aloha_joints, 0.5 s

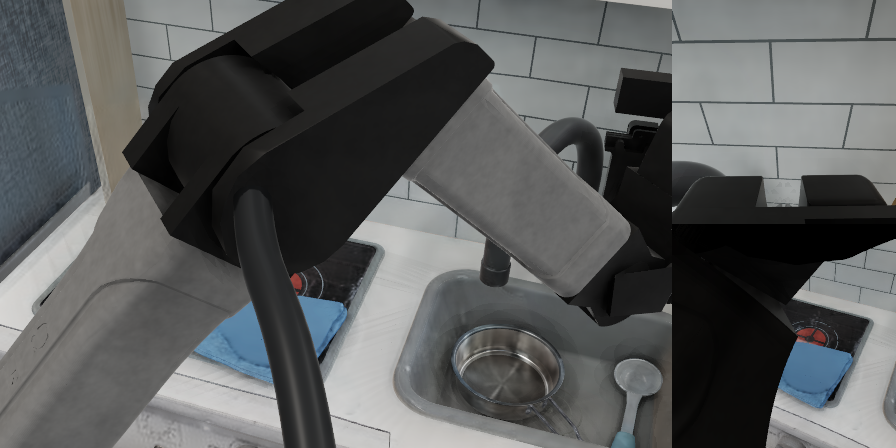R joints -44 135 89 30 -47 -11, 510 -328 156, 98 7 -19, 7 -100 -1, 3. Camera -118 -270 570, 76 26 -60, 32 -95 0
[-0.769, 2.354, 1.549, 0.519, -0.825, -0.198, 0.03]

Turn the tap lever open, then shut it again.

[-0.753, 2.357, 1.554, 0.424, -0.746, -0.245, 0.05]
